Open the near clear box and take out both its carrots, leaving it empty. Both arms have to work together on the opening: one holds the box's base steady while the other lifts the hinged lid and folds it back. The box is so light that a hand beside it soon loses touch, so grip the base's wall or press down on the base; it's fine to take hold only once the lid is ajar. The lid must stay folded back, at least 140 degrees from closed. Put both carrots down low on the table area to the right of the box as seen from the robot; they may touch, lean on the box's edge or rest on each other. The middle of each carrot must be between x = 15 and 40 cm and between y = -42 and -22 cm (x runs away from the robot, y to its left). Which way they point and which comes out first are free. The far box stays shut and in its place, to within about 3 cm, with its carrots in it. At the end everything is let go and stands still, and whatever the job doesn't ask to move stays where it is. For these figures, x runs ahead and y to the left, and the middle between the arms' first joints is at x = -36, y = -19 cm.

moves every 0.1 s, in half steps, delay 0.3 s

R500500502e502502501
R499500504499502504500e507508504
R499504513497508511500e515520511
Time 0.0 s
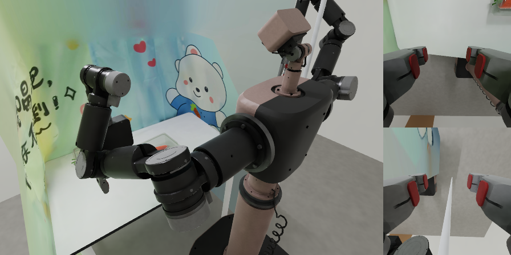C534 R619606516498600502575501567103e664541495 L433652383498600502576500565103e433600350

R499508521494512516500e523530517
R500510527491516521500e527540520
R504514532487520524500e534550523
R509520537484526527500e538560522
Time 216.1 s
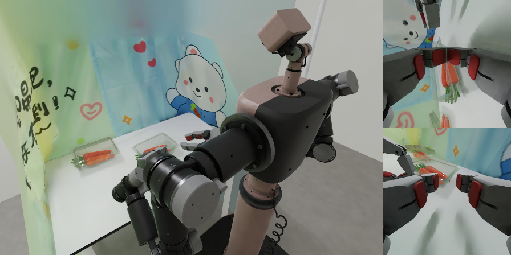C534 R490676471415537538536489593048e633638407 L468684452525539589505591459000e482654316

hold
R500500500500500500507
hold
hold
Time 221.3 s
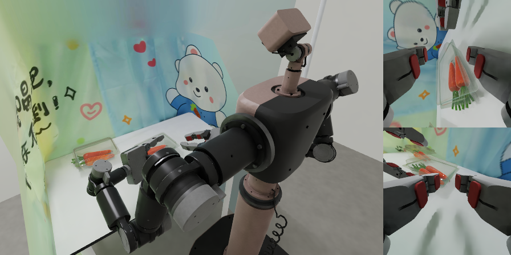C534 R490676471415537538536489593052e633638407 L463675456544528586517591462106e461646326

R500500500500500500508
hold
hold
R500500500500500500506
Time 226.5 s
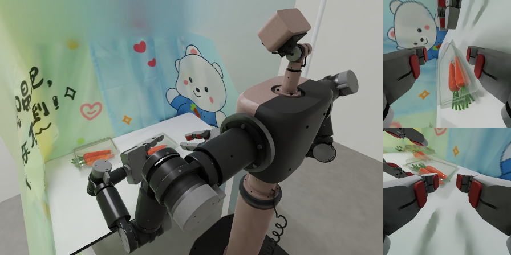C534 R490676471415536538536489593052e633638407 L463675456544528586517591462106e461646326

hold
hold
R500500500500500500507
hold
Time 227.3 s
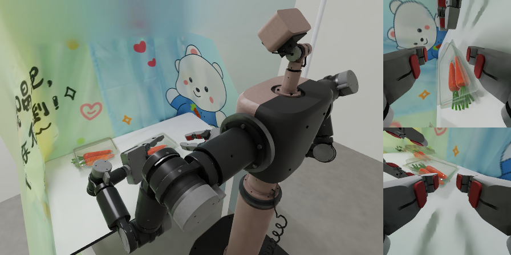C534 R490676471415536538536489593052e633638407 L463675456544528586517591462106e461646326

hold
hold
R500500500500500500508
hold
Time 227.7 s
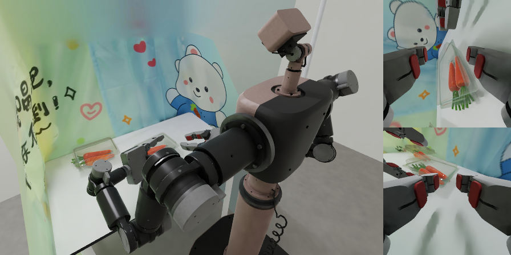C534 R490676471415536538536489593045e633638407 L463675456544528586517591462106e461646326

hold
R500500500500500500505
hold
R500500500500500500506
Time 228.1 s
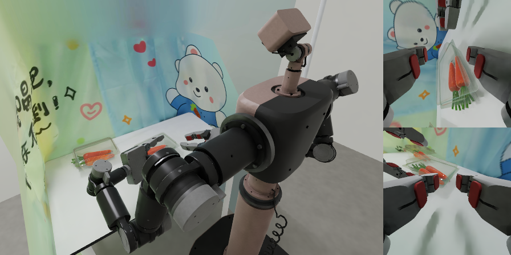C534 R490676471415536538536489593052e633638407 L463675456544528586517591462106e461646326

hold
hold
R500500500500500500508
hold
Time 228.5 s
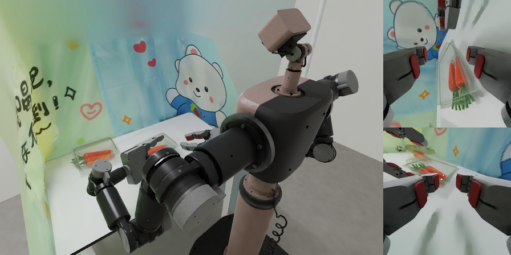C534 R490676471415536538536489593045e633638407 L463675456544528586517591462106e461646326

hold
hold
hold
R500500500500500500507
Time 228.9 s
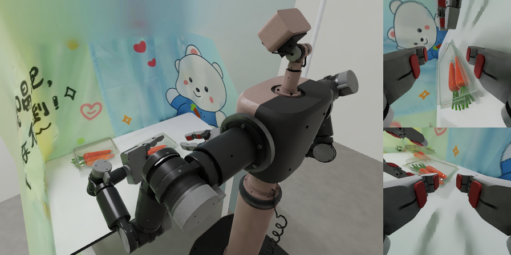C534 R490676471415536538536489593052e633638407 L463675456544528586517591462106e461646326

hold
hold
R500500500500500500508
hold
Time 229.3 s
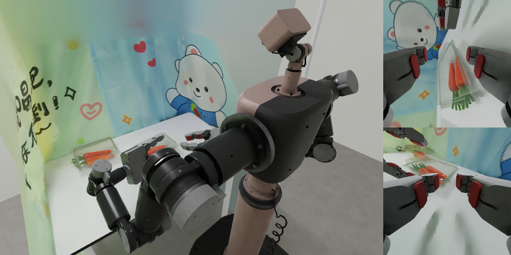C534 R490676471415536538536489593045e633638407 L463675456544528586517591462106e461646326

hold
hold
hold
R500500500500500500507
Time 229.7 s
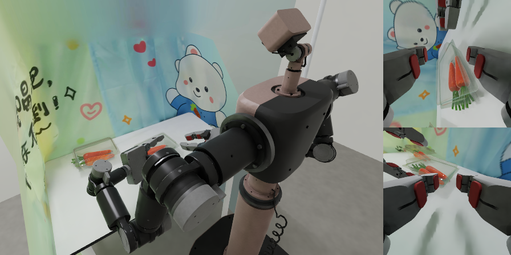C534 R490676471415536538536489593052e633638407 L463675456544528586517591462106e461646326

hold
hold
R500500500500500500508
hold
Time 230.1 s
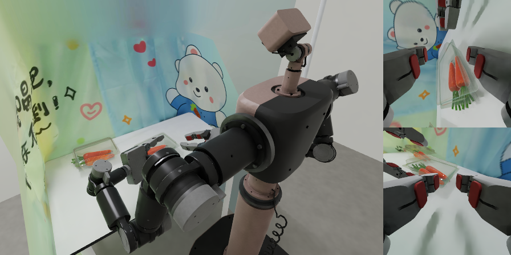C534 R490676471415536538536489593045e633638407 L463675456544528586517591462106e461646326

hold
hold
hold
R500500500500500500506
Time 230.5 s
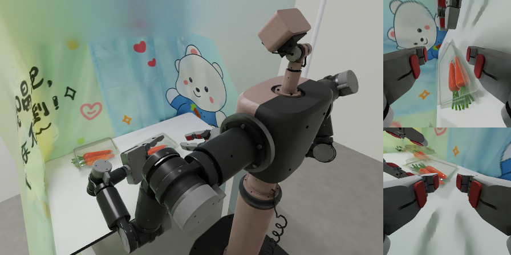C534 R490676471415536538536489593053e633638407 L463675456544528586517591462106e461646326

hold
hold
R500500500500500500508
hold
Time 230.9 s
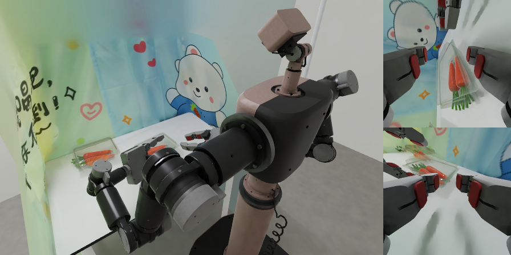C534 R490676471415536538536489593048e633638407 L463675456544528586517591462106e461646326

hold
hold
hold
R500500500500500500507
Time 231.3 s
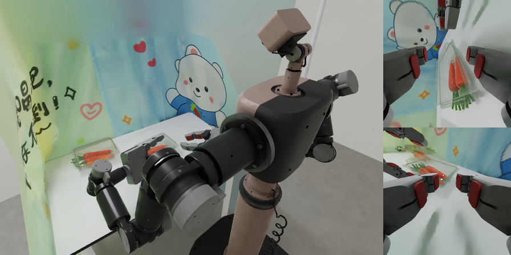C534 R490676471415536538536489593053e633638407 L463675456544528586517591462106e461646326

hold
hold
R500500500500500500507
hold
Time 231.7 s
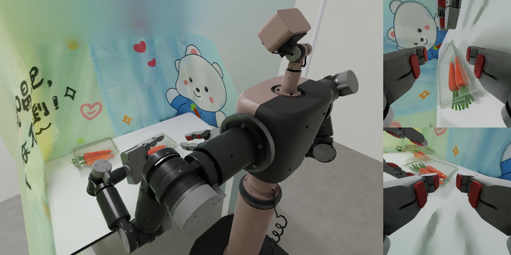C534 R490676471415536538536489593048e633638407 L463675456544528586517591462106e461646326

hold
hold
hold
R500500500500500500506
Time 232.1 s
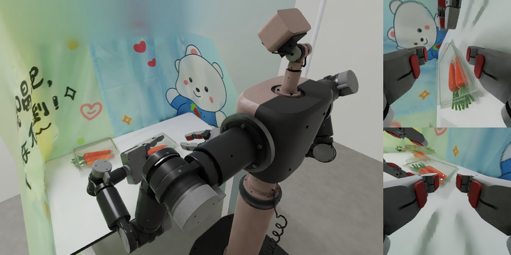C534 R490676471415536538536489593053e633638407 L463675456544528586517591462106e461646326

hold
hold
R500500500500500500508
hold
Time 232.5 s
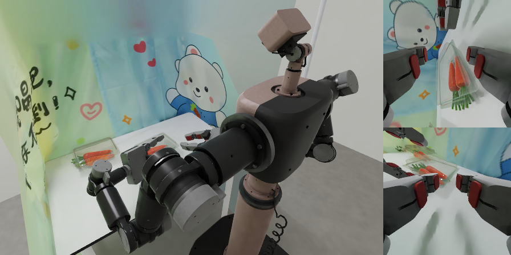C534 R490676471415536538536489593045e633638407 L463675456544528586517591462106e461646326

hold
R500500500500500500505
hold
R500500500500500500505
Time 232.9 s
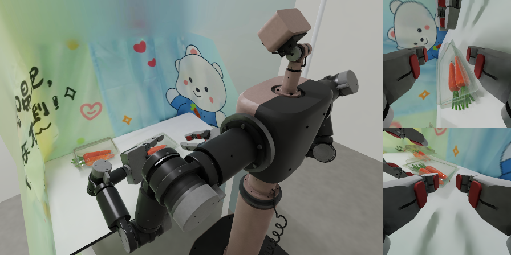C534 R490676472415536538536489593052e633638407 L463675456544528586517591462106e461646326

hold
hold
R500500500500500500509
hold
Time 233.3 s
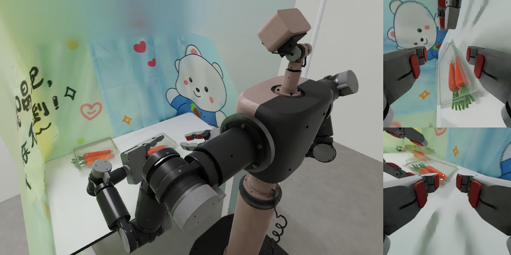C534 R490676472415536538536489593044e633638407 L463675456544528586517591462106e461646326

hold
R500500498500500500505
hold
R500500500500500500505
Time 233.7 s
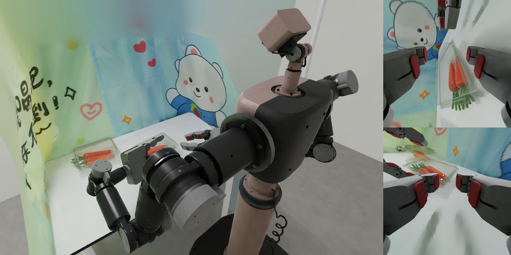C534 R490676472415536538536489593053e633638407 L463675456544528586517591462106e461646326

hold
hold
R500500500500500500507
hold
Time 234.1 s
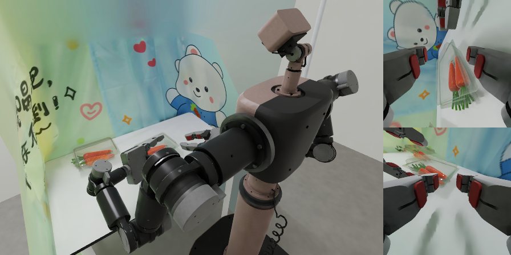C534 R490676472415536538536489593045e633638407 L463675456544528586517591462106e461646326

hold
R500500500500500500507
hold
hold
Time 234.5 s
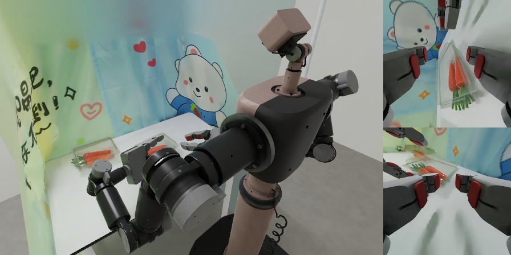C534 R490676472415536538536489593050e633638407 L463675456544528586517591462106e461646326

hold
hold
R500500500500500500508
hold
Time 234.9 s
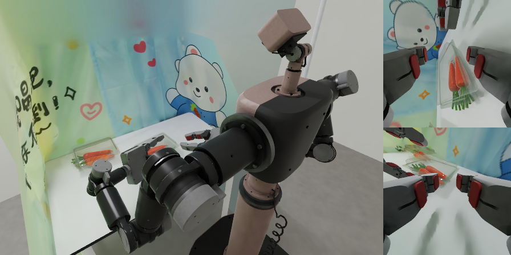C534 R490676472415536538536489593044e633638407 L463675456544528586517591462106e461646326

hold
R500500500500500500506
hold
hold
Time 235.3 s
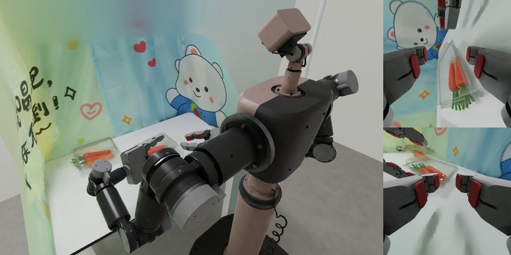C534 R490676472415536538536489593053e633638407 L463675456544528586517591462106e461646326

hold
hold
R500500500500500500508
L490498511
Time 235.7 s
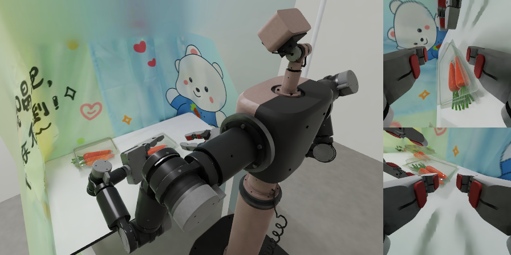C534 R490676472415536538536489593044e633638407 L463675456544528586517591462106e460645326

L480498521
R500500500500500500506 L485490516
L493484506
R500500500500500500505 L497484503
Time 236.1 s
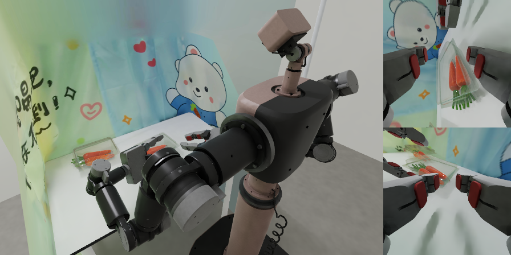C534 R490676472415536538536489593050e633638407 L461675457544528586517591462106e460645327

L499484502
L499482502
R500500500500500500508 L497480503
L497478503
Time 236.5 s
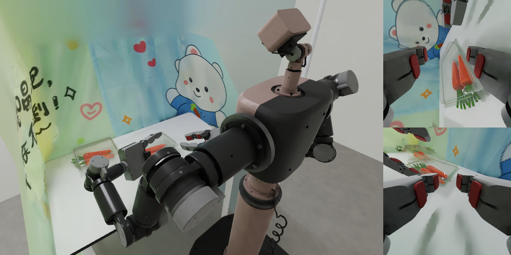C534 R490676472415536538536489593045e633638407 L460671459544527586517591462106e458643329

L499478502503500503500
R500500500500500500505 L499474502506502507500
L498472500508502508500
R500500500500500500505 L498470500510502508500
